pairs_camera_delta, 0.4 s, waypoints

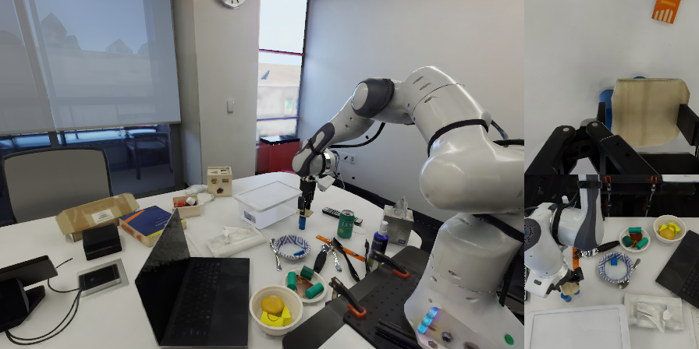R 202 175 1199, -3 94 33, -51 27 -81, 68. Camera 673, 3 -93 -36

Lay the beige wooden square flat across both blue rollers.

position x=-4 y=+6 z=+16 rotation rx=+1.5 ry=+1.0 rz=+0.5 grip=-40
